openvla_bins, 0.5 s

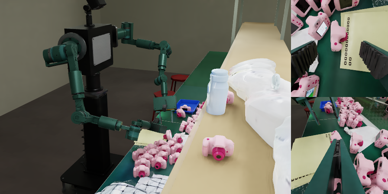R 90 188 1745, 46 18 87, 85 18 -49, 0. L 137 160 1907, 5 97 -25, -97 11 23, 67. Camera 908, 0 -94 -34

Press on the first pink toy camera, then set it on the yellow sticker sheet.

128 128 128 128 128 128 0 127 128 127 128 127 128 217
